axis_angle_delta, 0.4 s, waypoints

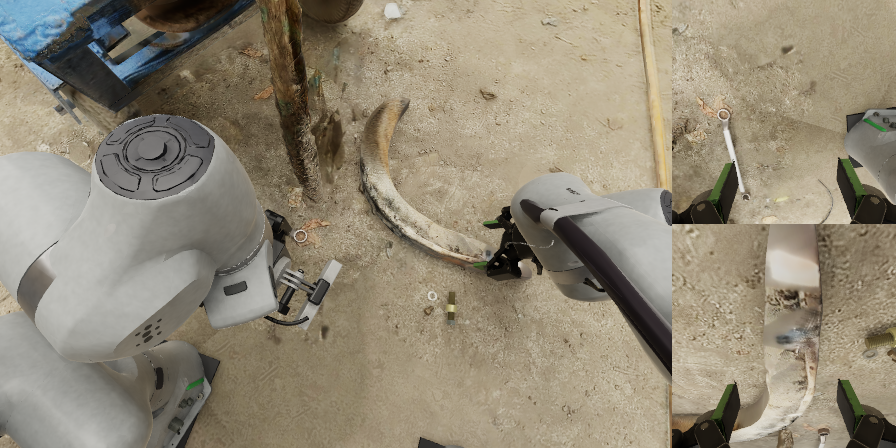R 460 -232 87, 2 36 -93, -100 2 -1, 87. L 222 127 295, -4 -4 -100, -99 13 4, 88. Camera 164 -6 838, 31 10 -95, 33 -95 0

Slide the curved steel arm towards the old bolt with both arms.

right position: 0.3 -0.1 -0.3; rotation: -0.10 0.43 -0.90 1.6; gripper: 8.7
left position: 6.7 -7.3 -6.4; rotation: -0.17 0.38 -0.91 12.9; gripper: 8.8
